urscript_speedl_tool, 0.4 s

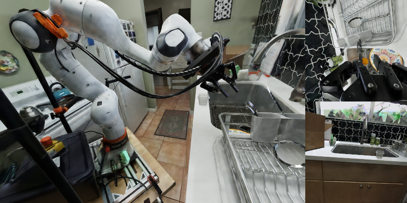R 266 200 421, 58 75 -32, -64 66 39, 33. Camera 410, -5 44 90, 99 13 0

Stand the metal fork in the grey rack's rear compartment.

speedl(in_tool([0.018, -0.019, 0.015, 0.08, -0.01, -0.03]), a=5)
rq_move(160)
